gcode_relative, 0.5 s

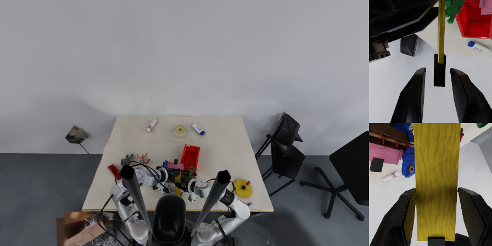R 240 -8 250, 38 72 -58, -69 64 35, 39. L 266 5 306, 48 -62 -63, 58 76 -31, 26. Camera -49 -47 1061, 65 3 -76, 6 -100 1

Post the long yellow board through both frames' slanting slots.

T1 G91 G1 X0.0 Y0.0 Z0.0 A0.0 B0.0 C0.0 S0.0
T2 G91 G1 X5.9 Y-8.2 Z-8.3 A0.0 B0.0 C0.0 S25.6
